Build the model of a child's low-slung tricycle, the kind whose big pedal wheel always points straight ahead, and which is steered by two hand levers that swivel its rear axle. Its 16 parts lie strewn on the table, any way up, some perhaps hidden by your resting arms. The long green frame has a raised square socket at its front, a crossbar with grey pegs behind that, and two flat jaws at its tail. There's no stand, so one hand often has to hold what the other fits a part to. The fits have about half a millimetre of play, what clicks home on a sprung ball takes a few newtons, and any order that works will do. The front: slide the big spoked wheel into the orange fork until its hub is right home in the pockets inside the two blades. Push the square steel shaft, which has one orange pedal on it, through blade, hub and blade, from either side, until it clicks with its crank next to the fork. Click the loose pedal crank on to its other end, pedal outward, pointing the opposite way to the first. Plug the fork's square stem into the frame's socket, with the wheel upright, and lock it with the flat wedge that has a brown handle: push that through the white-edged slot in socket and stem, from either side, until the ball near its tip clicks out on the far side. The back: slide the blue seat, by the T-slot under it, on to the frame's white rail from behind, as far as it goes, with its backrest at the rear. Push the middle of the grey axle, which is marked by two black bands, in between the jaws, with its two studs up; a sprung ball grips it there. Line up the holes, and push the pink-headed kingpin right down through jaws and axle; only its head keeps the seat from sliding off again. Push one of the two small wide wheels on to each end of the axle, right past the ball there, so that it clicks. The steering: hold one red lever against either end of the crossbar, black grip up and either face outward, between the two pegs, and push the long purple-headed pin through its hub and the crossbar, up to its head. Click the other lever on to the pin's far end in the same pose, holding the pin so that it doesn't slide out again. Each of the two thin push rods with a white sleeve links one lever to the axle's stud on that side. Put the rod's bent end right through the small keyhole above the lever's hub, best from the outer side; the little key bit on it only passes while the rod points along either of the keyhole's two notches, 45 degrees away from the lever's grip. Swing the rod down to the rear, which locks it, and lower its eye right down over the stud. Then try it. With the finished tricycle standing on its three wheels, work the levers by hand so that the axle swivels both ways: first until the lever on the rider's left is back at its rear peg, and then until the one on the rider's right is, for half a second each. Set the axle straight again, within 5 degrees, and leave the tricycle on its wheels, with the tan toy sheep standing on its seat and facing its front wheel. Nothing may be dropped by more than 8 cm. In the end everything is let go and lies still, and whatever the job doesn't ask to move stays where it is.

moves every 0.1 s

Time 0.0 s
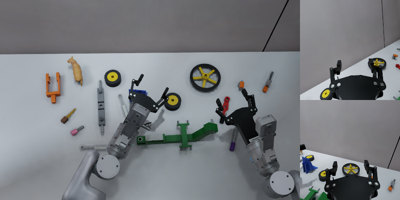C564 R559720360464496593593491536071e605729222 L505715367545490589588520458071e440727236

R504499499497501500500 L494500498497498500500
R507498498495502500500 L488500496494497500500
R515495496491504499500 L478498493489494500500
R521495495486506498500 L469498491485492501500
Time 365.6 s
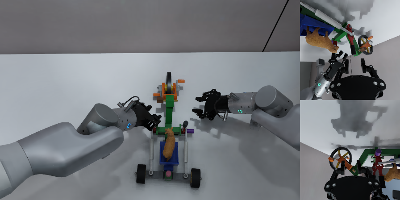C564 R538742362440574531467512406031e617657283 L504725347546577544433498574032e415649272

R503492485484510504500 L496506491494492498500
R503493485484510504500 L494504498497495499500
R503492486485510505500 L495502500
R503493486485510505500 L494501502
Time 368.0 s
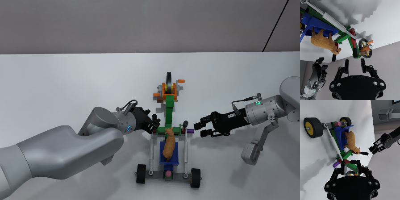C564 R537730338416554492446420525031e621657281 L503726345545578543429502570032e414650271

R502501497484509504500
R503502499485509504500
R503502499485509503500
R503501499484509503500e506509497
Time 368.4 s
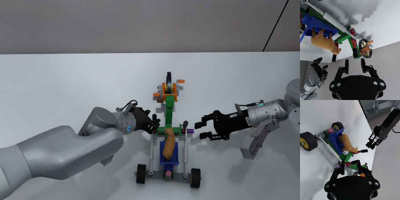C564 R536730337412546492456426551031e619656282 L503726345545578543429502570032e414650271

R503501498484509504500e510514494
R504500501485511506500
R504502501485511504500
R504503501484510504500
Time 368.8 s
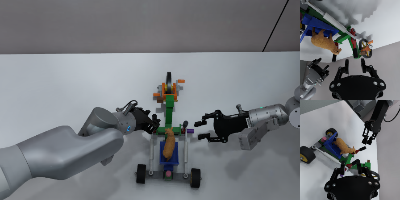C564 R536729337408539495469435570031e621659280 L503726345545578543429502570032e414650271

R504503501484509504500e511517492 L499500500
R504505502484510504500e513519490
R504500504484511506500
R503502503484510504500
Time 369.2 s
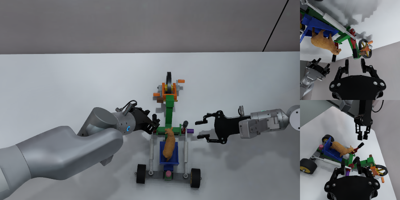C564 R536730338405531500485455588031e624665278 L503726345545578543428502570032e414650271

R504503506484510504500
R504504507485510505500
R504505508486509504500
R505504505491506502500
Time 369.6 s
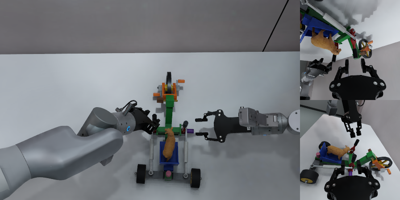C564 R536731341404526506499475597031e624668278 L503726345545578543429502570032e414650271

R504503506492507502500e505508495
R504503508489508503500e505509494
R504503506490507503500
R504503505493505502500
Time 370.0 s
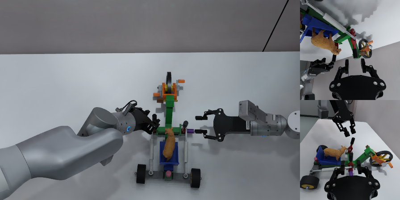C564 R536731343403524511508488599031e625670276 L503726345545578543429502570032e414650271

R505502505493505502500
R505502503496503501500
R504501501
R504501501
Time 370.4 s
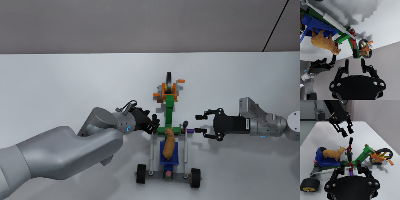C564 R536732344403523512511493599031e625671276 L503726345545578543429502570032e414650271

R505501501
R505501501
R505501501
R503500501
hold
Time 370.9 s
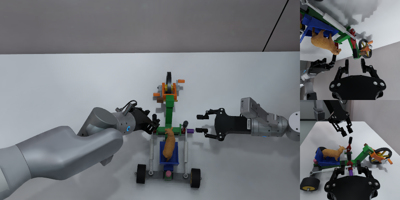C564 R537732344404523513512493599031e625671276 L503726345545578543429502570032e414650271

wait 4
R493501500501499499500 L500505502500502497500
R486501499502498498500 L500510504499503495500
R481500499502498498500 L498514505498502496500
R481500498 L500512505499501497500
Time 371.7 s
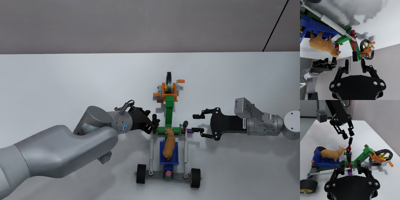C564 R533732344404525513511490599031e624670277 L503729346551576541432507573032e413652271

R484501498500498499500 L501510504499501497500
R489501498 L502507502
R490500499 L503506502
R491501500 L505505502
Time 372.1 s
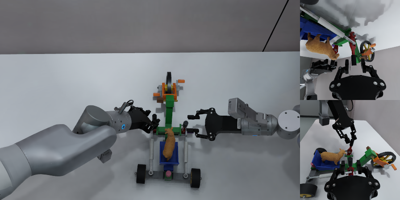C564 R530733344404526512510490599031e623670278 L503731347553575540432509573032e414653272

R489502500 L505506503
R490502500 L504506503
R492502500500499500495 L504505502500500500495
R493502500500499500495 L504504501500500500495
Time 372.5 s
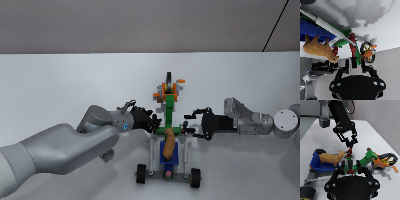C564 R528733345404526512509490599029e621670279 L505734348553575540432509573029e415654273

R494501499500499500495 L503502501500500500495
R495500499500499500495 L502501500500500500495
R496500499500499500495 L501501500500500500495
R496500499500500500495 L501501500500500500495
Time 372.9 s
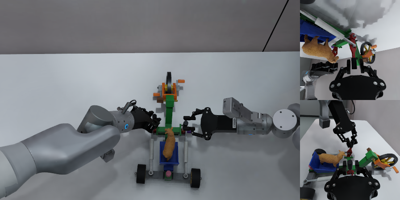C564 R527733345404526512509490599022e621671280 L505734349552575540432509573023e415654273

R496500498500500501495 L501500500500500500495
R496500498500499501495 L501500500500500500495
R497500499500499500495 L501500500500500500495
R498499500500500500495
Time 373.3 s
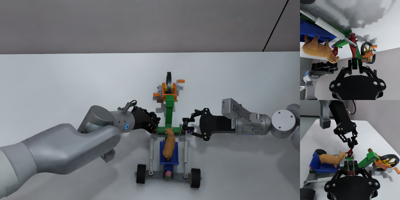C564 R526734344404525511509490599016e620671280 L505734348552575540432509573016e416654274

hold
hold
hold
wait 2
R500500500500500500495 L500500500500500500495
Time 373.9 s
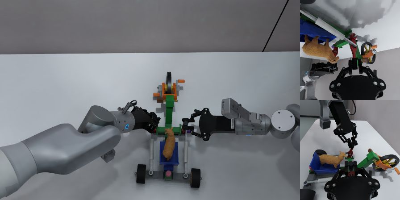C564 R526734344404525511509490599013e620671280 L505734348552575540432509573015e416654274

R500500500500500500495 L500500500500500500495
R500500500500500500495 L500500500500500500495
R500500500500500500495 L500500500500500500495
R500500500500500500495 L500500500500500500495
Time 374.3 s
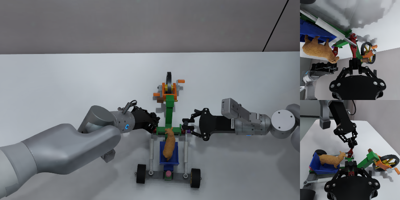C564 R526734344404525511509490599013e620671280 L505734348552575540432509573013e416654274

R500500500500500500509 L500500500500500500495
L500500500500500500509
hold
hold
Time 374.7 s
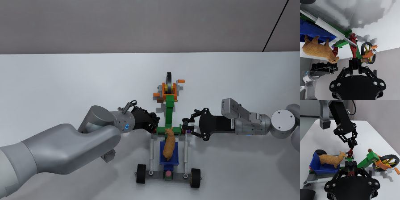C564 R526734344404525511509490599013e620671280 L505734348552575540432509573013e416654274

hold
R500500502498500500500 L500500499503500500500
R500500503495500500500 L500500497506500500500
R500501505492499500500 L499500493509500499500
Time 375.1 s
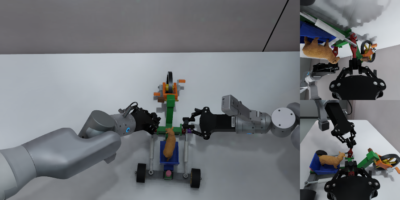C564 R526733345404526510509495599013e620671280 L506734348553572545432504574013e414655272

R499501506490499501500 L498501491511500499500
R499501507490500501500 L497502489512500500500
R500502507489500500500 L498502489512500500500
R500502508489500500500 L498503489512500499500
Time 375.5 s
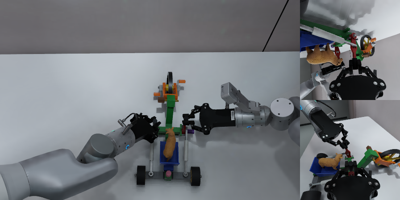C564 R526734348404527506509511599013e616673283 L506733345553562557433490573013e410658268

R499502508489500500500 L498503489512500499500
R499502507489500500500 L498504489511500500500
R500503507490500501500 L498505489511500500500
R500503508490500501500 L498505489512500499500
